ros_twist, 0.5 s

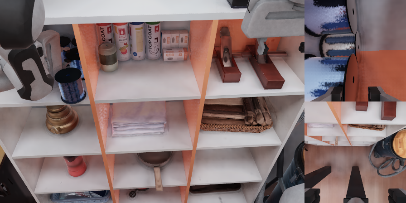R 327 -300 619, 1 -1 -100, 1 -100 1, 78. L 673 271 408, 76 -62 -19, 14 -13 98, 29. Camera -141 10 907, 74 -4 -67, -6 -100 -1

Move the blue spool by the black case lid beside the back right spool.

right_twist: {linear: {x: 0.000, y: 0.000, z: 0.000}, angular: {x: 0.00, y: 0.00, z: 0.00}}
right_gripper: {position: 0.078}
left_twist: {linear: {x: -0.002, y: 0.002, z: 0.003}, angular: {x: 0.00, y: 0.00, z: 0.00}}
left_gripper: {position: 0.034}
